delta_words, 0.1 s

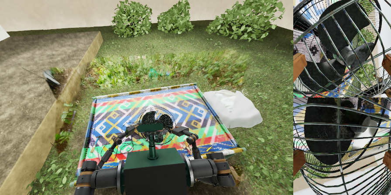R 259 1113 571, -48 62 62, -87 -25 -43, 72. L -149 1188 629, 71 29 64, 34 -94 5, 72. Camera 1442, -2 73 68, 100 3 0

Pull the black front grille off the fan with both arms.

R left 3 up 4 near 10 tipaway 1 ccw 1 tipleft 1 close 1 L right 1 up 9 near 12 tipaway 1 ccw 1
